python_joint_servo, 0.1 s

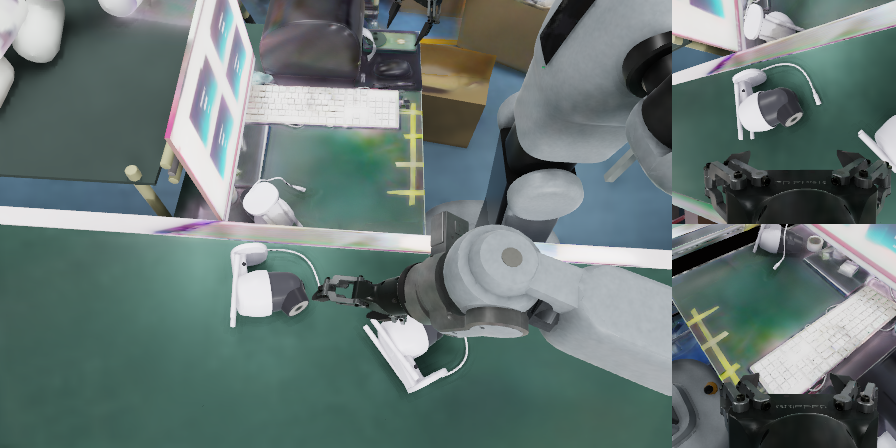R joints -144 24 92 130 37 -34 -43, 301 -305 214, 39 42 -82, 79 -62 5, 84. L joints 152 -18 -114 -125 -1 14 57, 407 406 287, 54 -11 -83, -83 6 -55, 102. Camera 399 600 947, 3 -46 -89, -100 -7 0
right.servo_j([-2.520, 0.420, 1.611, 2.271, 0.652, -0.589, -0.743])
right.gripper.move(0.084)
left.servo_j([2.659, -0.316, -1.996, -2.185, -0.009, 0.250, 1.002])
left.gripper.move(0.102)

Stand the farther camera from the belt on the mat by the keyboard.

right.servo_j([-2.526, 0.377, 1.632, 2.255, 0.631, -0.593, -0.786])
right.gripper.move(0.081)
left.servo_j([2.648, -0.267, -1.973, -2.194, 0.070, 0.232, 1.020])
